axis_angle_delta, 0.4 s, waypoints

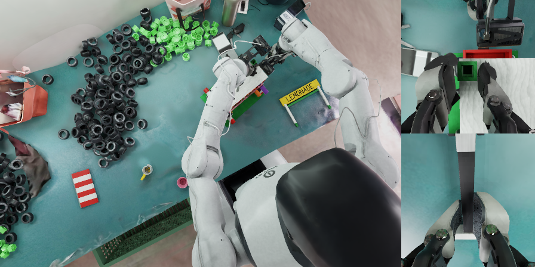R 489 -356 29, -6 21 -97, 97 25 0, 12. L 492 -219 203, 13 -63 -77, -98 -19 -1, 21. Camera 296 130 1265, 4 -2 -100, -48 -88 0

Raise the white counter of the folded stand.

right position: 0.0 -0.1 0.0; rotation: 0.52 0.78 0.36 0.1; gripper: 0.0
left position: 0.2 -0.1 0.0; rotation: -0.77 -0.48 -0.41 0.2; gripper: 0.0
